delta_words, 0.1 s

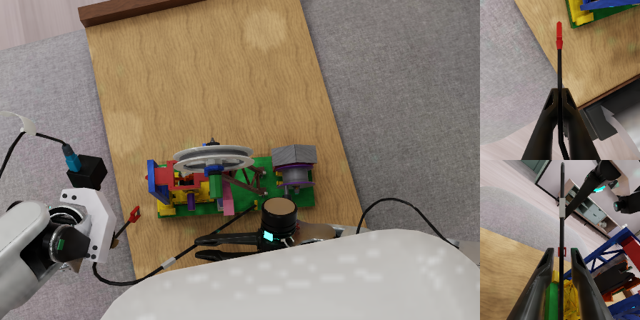R -46 668 20, -100 6 6, 0 -65 76, 15. L -170 674 28, 22 97 -5, 96 -23 -19, 4. Camera 781, 0 98 20, 100 0 0

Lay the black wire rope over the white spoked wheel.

R left 2 tipaway 0 open 1 L right 0 tipaway 0 close 4
